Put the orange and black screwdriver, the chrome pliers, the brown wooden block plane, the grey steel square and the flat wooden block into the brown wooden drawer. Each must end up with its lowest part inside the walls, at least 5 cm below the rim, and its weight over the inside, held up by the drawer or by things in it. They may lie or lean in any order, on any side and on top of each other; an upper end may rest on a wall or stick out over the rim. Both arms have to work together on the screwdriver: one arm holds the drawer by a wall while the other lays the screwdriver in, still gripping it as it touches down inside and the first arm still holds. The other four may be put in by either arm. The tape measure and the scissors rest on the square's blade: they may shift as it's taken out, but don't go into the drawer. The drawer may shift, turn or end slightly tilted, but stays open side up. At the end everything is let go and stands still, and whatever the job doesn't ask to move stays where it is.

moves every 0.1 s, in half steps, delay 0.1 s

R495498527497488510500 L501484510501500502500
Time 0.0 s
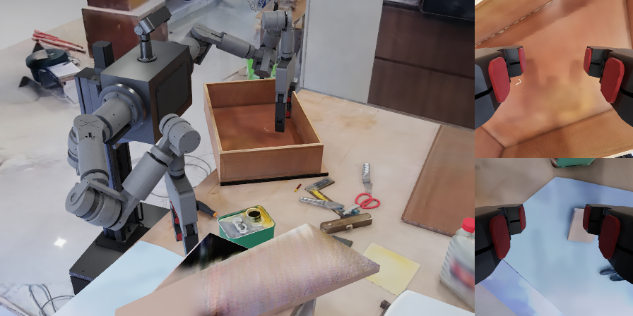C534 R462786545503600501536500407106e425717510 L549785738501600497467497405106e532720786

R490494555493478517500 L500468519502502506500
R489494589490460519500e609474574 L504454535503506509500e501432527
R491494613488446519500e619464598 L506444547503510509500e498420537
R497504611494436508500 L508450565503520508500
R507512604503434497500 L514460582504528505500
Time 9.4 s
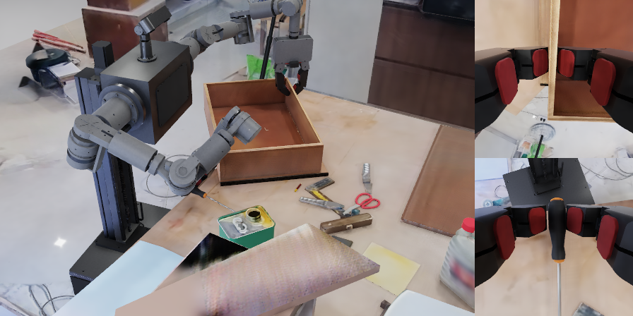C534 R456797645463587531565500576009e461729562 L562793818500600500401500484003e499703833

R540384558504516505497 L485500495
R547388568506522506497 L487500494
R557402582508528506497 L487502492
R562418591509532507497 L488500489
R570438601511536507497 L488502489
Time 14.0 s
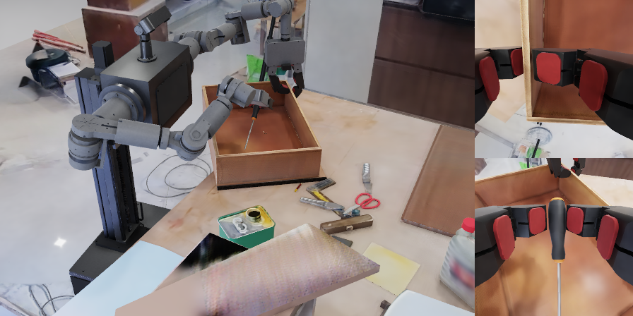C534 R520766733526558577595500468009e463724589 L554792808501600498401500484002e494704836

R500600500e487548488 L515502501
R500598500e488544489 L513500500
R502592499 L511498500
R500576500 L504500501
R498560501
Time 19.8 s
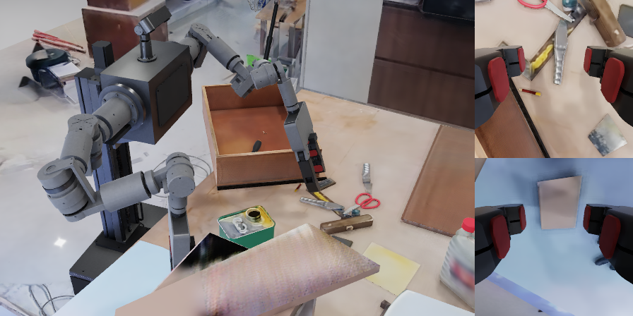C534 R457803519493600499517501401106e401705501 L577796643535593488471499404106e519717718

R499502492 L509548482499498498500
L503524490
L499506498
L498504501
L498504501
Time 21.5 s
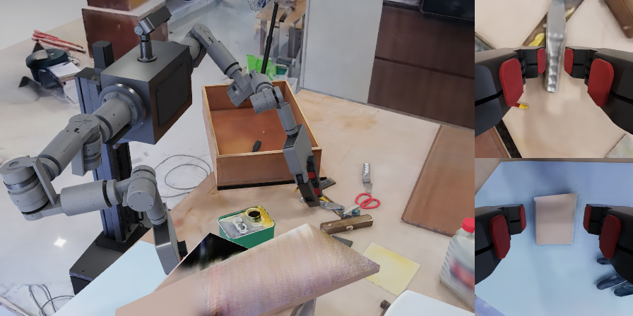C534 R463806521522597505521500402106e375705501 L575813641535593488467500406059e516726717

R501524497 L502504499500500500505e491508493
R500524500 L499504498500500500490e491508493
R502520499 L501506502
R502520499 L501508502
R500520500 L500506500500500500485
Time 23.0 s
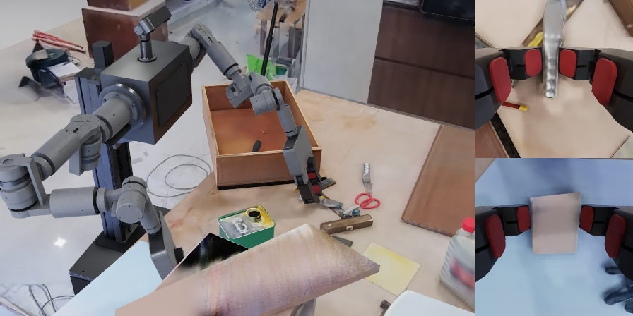C534 R462810521524597505522500402069e369704503 L576813642535593488467501406004e516727717

R500478500 L500476500
R500494500 L500494500
hold
hold
hold
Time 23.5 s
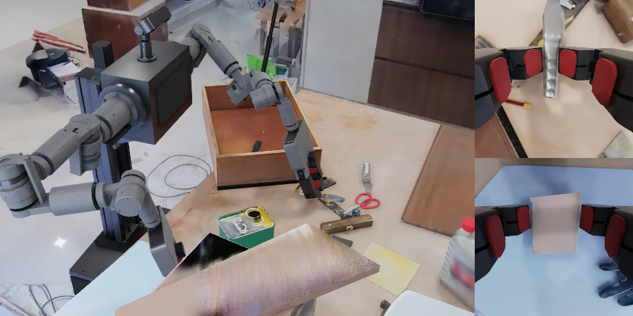C534 R463807521524597505522500402069e370704502 L576809641536593488467501406004e517724717

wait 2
R507484519500494500490 L503468508501504502497
R513466538500488500490 L505436513501510502497
R521446560499480498490 L504402524500518500497
R527432575499476498490 L501382538500524500497
R519432589499474503490 L490384563503538501497
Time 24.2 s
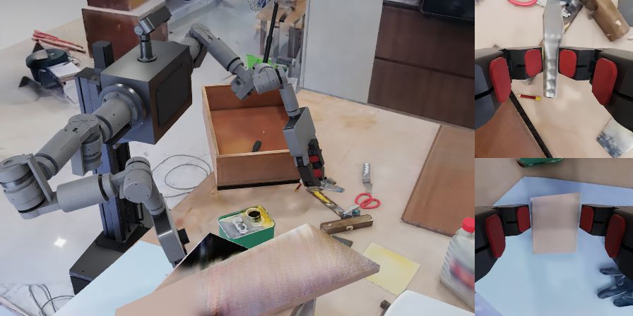C534 R466796533523597508534500406069e381703502 L576790646533593484455500411004e522719724

R515432597496470506490 L481390577501548502497
R491454605491466516490 L466414595500560500497
R468478613488462526490 L454440610500566500497
R488476615492454513490 L448466616500570500497
R514468612500448500490e596472538 L442488618501570502497
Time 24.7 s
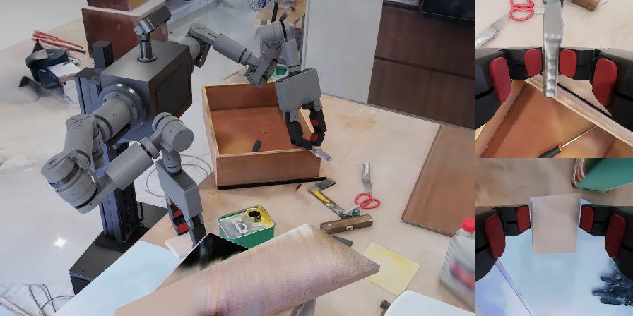C534 R464785561508599507563500422069e412699505 L567769671519593469414501449004e532717748

R525464614505446496490 L442494623498570501497
R528462615505446496490 L438496619498572501497e501522599
R528464615505448496490 L439508621501570502497e495518593
R529466617505450496490 L437518622499570503497
R530468615507456495490 L444552605498556501497
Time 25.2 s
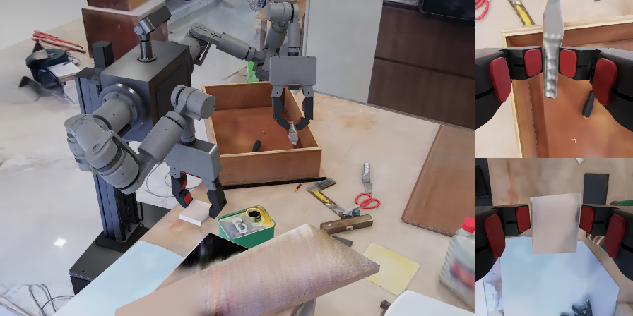C534 R472775591507599515592500460069e436694519 L550770703495593464401500514004e532725775

R532470614509460495490 L453584589500542500497
R534472615511464494490 L468612566501522502497e457568587
R536474614511470496490 L476632545501506502497e445578583
R539478611513476495490 L485620535
R541480615515480495490e544518565 L488602527
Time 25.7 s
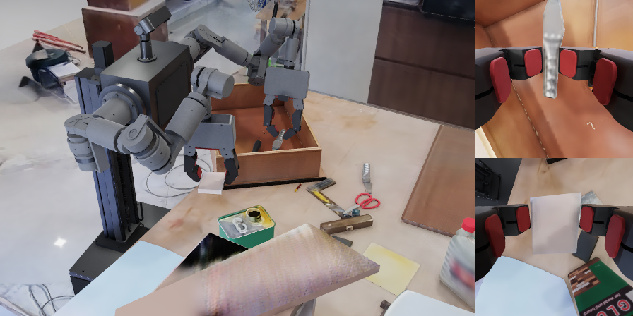C534 R481768621505596527599498490069e452693536 L542799720487593466406499533003e523740794

R543482614517486494490e538522561 L493574515
R544484612517490494490 L499550504
R544484612519490493490 L500526500
R544484612519492493490 L502506499
R546484613519492493490 L500498500500500500514
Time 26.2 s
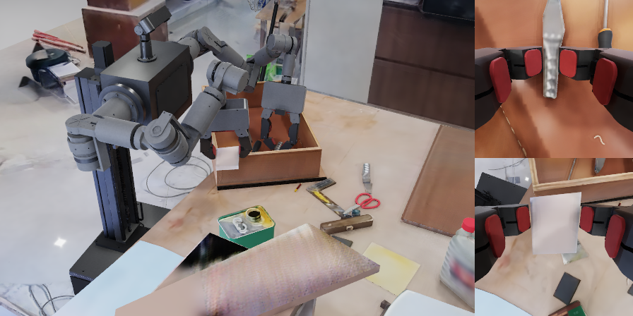C534 R494763651507590543600493499069e460698551 L541811722487593466405499532003e517748798

R548484612519492493490 L500496500500500500512
R546492613517492494490 L500492500500500500540
R544500614518492496490 L500488500500500500540
R539522609513492495490 L497476499500500500540
R534542602509494495490 L500472500500500500540
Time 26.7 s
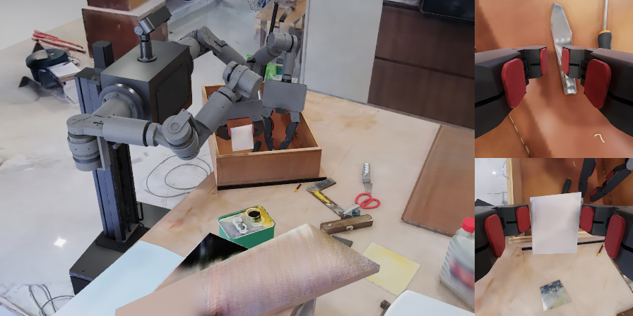C534 R506762681508581558599487504069e465704566 L542807722488593466406499533072e518746797

R524570587503496497490 L502456499500500500537
R515594567497496499490 L502440499500500500540
R507604555494498500490 L508410499500500500509
R503606545493500498490 L515388499502498499500
R502592535493498498490 L535388498508490497505
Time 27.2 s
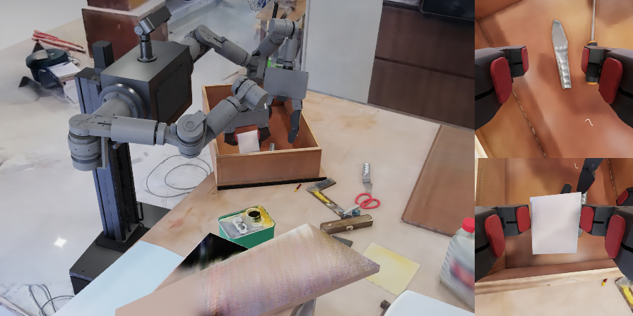C534 R510786699508582556599486507068e465713581 L544787722489593465405500531106e525733793

R501576527 L555392500511484496500e541386473
R501556515497500499490 L578416500517476494500e535388462
R499542509 L592444501523468494500
R499528504 L597466499523466494500
R501518502 L593484499525466498500
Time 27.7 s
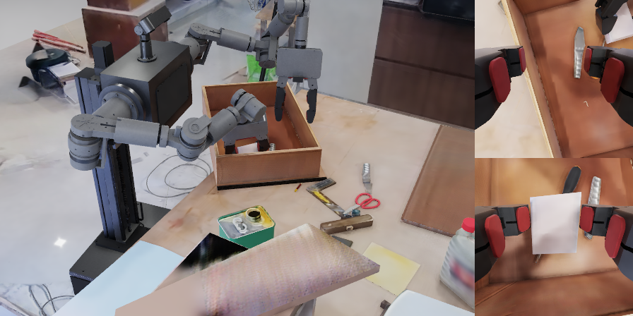C534 R510801702508584554599486507068e464719586 L564769722498598480400500508106e534711778

R500508500 L579492502521472499500
L557500499516480498500
L527502503508488499500e488516419
L507500502
hold
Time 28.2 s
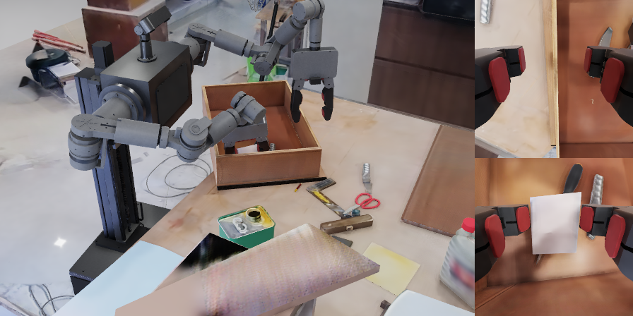C534 R510802703508584554599486507068e464720586 L576769722502600491400501493106e534710754

hold
hold
R500498500 L495502529502498499500
R500496500 L490504561503498501500
R500490500498500501514 L486506581503496501500
R500486500 L485506588504496501500e504516573
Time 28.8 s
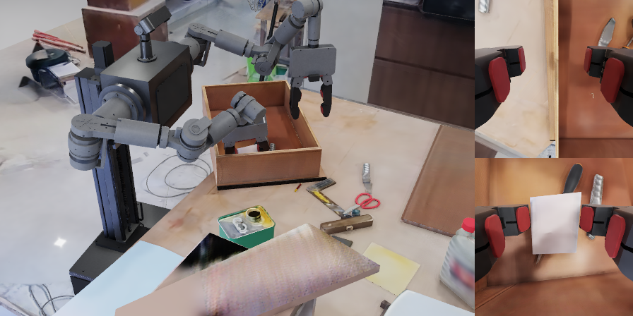C534 R510801702508584554599486507068e464719586 L574769732502600493400501491106e534712760

R500478500500500500540 L485506590505496502500e503508588
R500472500500500500540 L485506595505494502500
R510460480500502500512 L483506591504496501500
R519448457500506500500 L484506593504496501500
R527428433500508500500 L484506593504496501500
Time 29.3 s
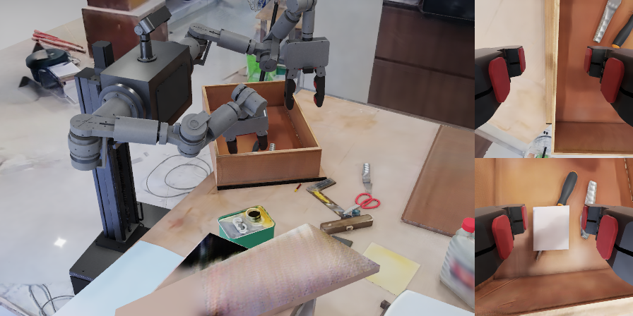C534 R512792699509584553599486506106e465714584 L570771756501600497401501487106e534714780

R538410415500510500500 L486506592505496502500
R545408406501518502500 L486506575503496503500
R554414400503524501500 L490504561503496501500e478486569
R568438399507536502500 L496502531e481480555
R585460393510548503500 L497500510
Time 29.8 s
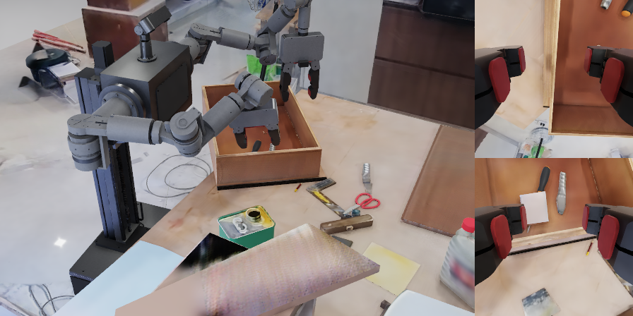C534 R525770675519583553598487486106e465706567 L567772775499600500401500483106e530713796

R594496401514560504500
R600522410518568502500 Le492482524
R599544414517570500500 Le488476532
R598558419516568498500
R600558418515560495500
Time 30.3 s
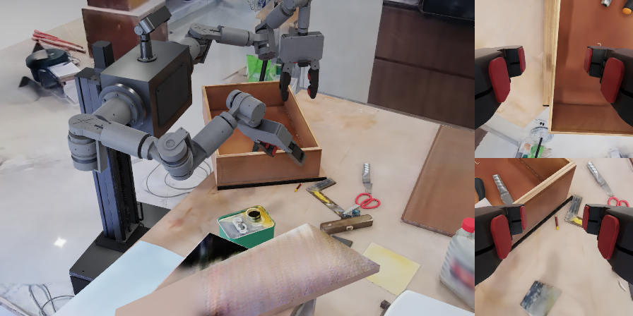C534 R551777651548576544572495431106e460713549 L567772774500600500401500484106e528709801

R599560414513554493500
R597556415511544494500 Le488476527
R596556411508538493500e492552501 Le488476527
R591554409504528494500e491550503
R589552403503522497500
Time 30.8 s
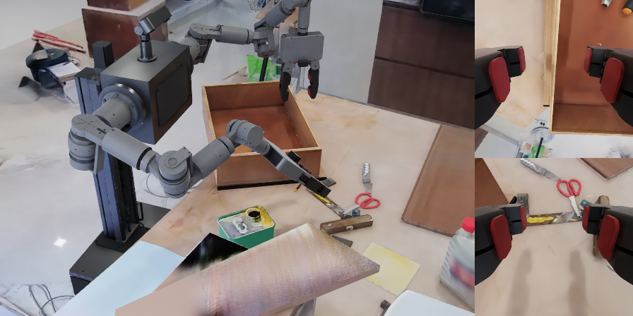C534 R576792629566569529541499409106e457724546 L567772774500600500401500484106e527707803

R582550407503516497500
R579548411501514497500
R559536433502510499500
R538524452502506499500 Le494488513
R519510483 Le494488513
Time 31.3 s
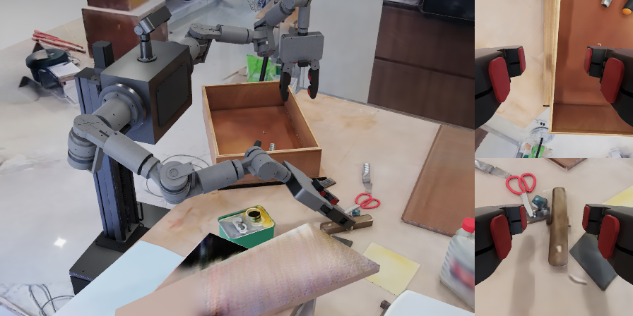C534 R594802607571568522530499405106e456730548 L567772774500600500401500484106e526706804

R506502498
R500500500
hold
hold
R499522498500502500475
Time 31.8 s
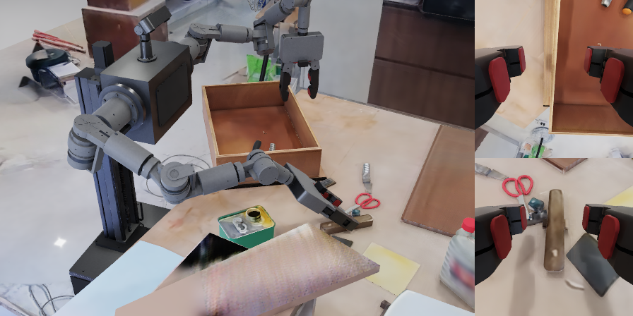C534 R595802607571567522530500404106e456731548 L567772774500600500401500484106e526705805

R499544498500504500475
R499548498500504500492
R499544498500502500495
R500530500
R500516500
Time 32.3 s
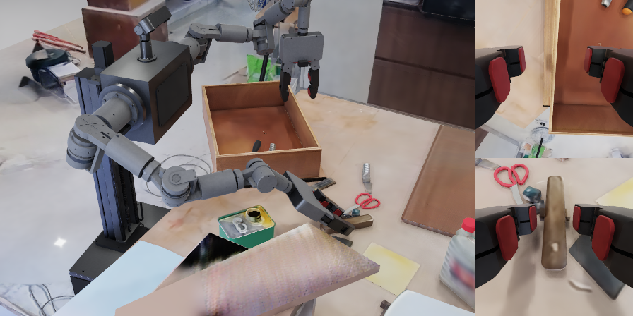C534 R595813606571567520527500404062e455735550 L567772774500600500401500484106e526705805

R500506500500500500488
R500500500500500500481
R500500500500500500483
R500504500500500500472
R500506500500500500465
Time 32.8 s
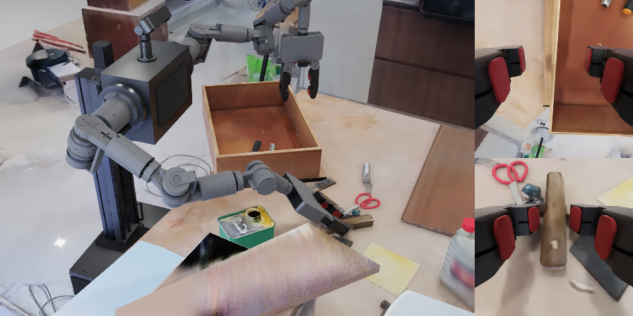C534 R595813606572567520527500404036e455736550 L567772774500600500401500484106e526705805

R500506500500500500473
R498504501500500500475
R498504501500500500476
R498486501500500500476
R500468500
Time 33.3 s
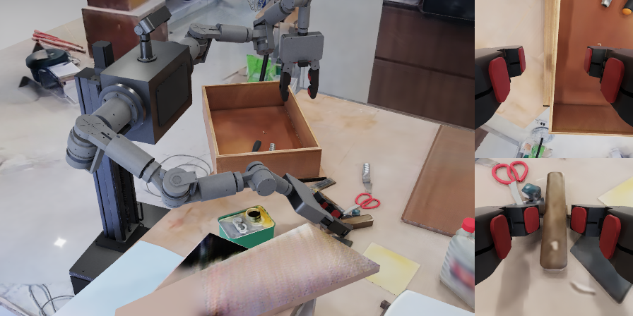C534 R595814607572567520527500404032e455734549 L567772774500600500401500484106e526705805

R495438493
R492414488500498500490
R491394480500496500490
R485384476500494500490
R484382474500494500490
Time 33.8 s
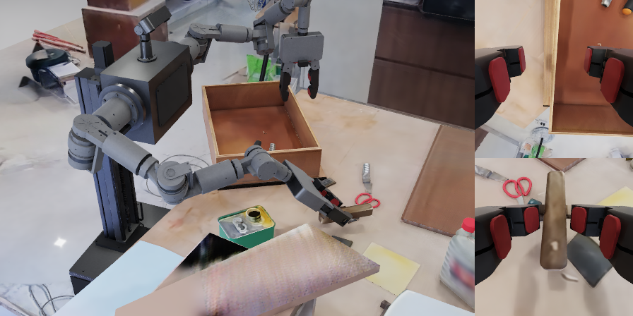C534 R592792603570568522530500405032e455725544 L567772774500600500401500484106e526705805

R484384474500494500490
R488406477
R490426482500498500490
R495460491
R497492499e500504500
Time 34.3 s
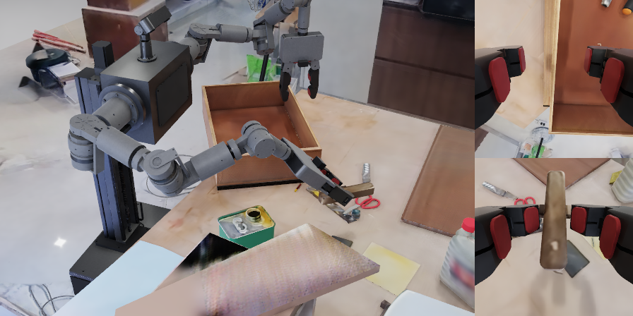C534 R589769598570568524533500406032e455715538 L567772774500600500401500484106e526705805

Re501510502
hold
hold
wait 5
R485498529499492498490
R470496559497484499490
